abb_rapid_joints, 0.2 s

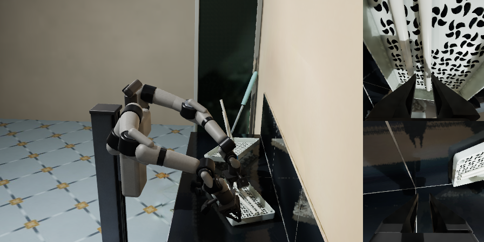R joints -62 72 -58 -86 -85 -45 -2, 541 -392 124, 52 8 -85, 1 99 11, 25. L joints -78 -9 -84 -50 48 72 -33, 528 -25 35, 4 13 -99, -90 -43 -10, 34. Torso joints 577. Base. Camera 497 -1552 925, -14 93 -34, 99 15 0
T_ROB_R: MoveAbsJ [-62.1,71.9,-58.2,-85.6,-85.4,-44.5,-2.3], vmax, fine, tool0;
T_ROB_R: g_MoveTo 25.0;
T_ROB_L: MoveAbsJ [-78.1,-9.4,-83.6,-50.5,47.6,71.6,-32.6], vmax, fine, tool0;
T_ROB_L: g_MoveTo 33.6;
Set_torso [577.5];
Set_base [0.0,0.0,0.0];

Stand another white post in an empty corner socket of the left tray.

T_ROB_L: MoveAbsJ [-77.2,-9.8,-83.8,-50.0,47.4,71.3,-32.6], vmax, fine, tool0;
